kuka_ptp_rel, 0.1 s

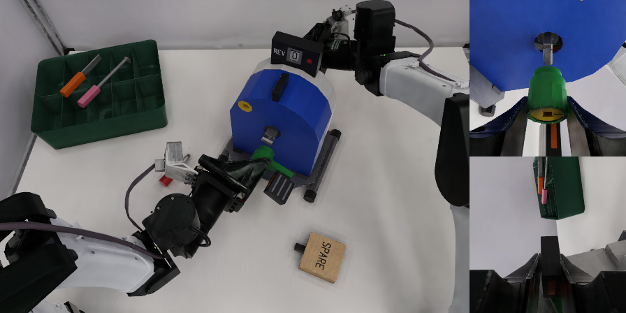R joints 12 134 101 8 -52 70, 528 -33 171, 39 89 -26, -10 -24 -97, 19. L joints -50 98 22 73 -21 -76, 292 7 157, 88 -48 -4, -9 -24 97, 36. Camera -3 6 703, 50 7 -86, 4 -100 -5

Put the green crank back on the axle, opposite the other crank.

R: GRIP(19.0)
L: PTP_REL {A1 0.10, A2 -0.14, A3 0.09, A4 -0.21, A5 0.10, A6 0.00}
L: GRIP(0.0)
